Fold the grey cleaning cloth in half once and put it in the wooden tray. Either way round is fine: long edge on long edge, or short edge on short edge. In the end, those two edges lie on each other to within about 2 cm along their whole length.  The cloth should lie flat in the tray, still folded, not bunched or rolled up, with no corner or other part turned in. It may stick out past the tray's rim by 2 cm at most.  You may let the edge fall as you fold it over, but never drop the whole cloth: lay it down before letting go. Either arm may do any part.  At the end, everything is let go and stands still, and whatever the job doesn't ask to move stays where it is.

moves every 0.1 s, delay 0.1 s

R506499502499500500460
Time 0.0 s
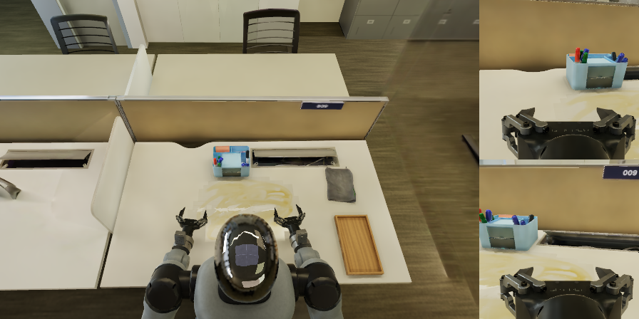C555 R557810403484528595599500516102e585784243 L451812401512531594599499487102e423781240

R513499504498500500460
R525495509498501499460
R533494513497501498460
R544494516496501497470e526502518
R551494518495502497483e531501521
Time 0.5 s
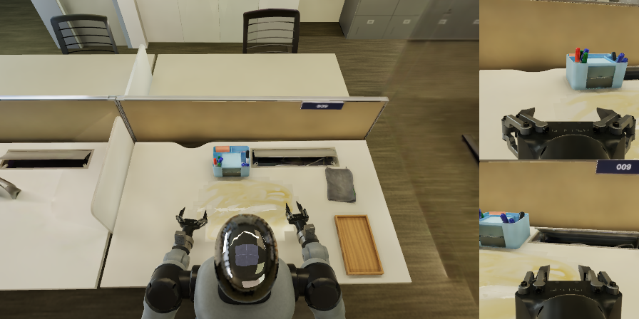C555 R568809407485533593599501516042e590785247 L451812401512531594599499487102e423781240

R554496519495502497495
R554496519495501498500
R556498519495502497500
R557498519495502497500
R555500518494502498500e541483524
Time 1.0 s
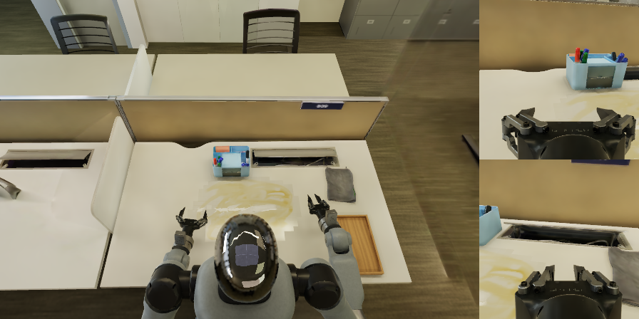C555 R593808416488543590599499514032e605784259 L451812401512531594599499487102e423781240

R557501518494502497500e545477524
R555504517493502496500
R555506517492502497500
R555506518491502497500e539469530
R556507518491503497500e541462530
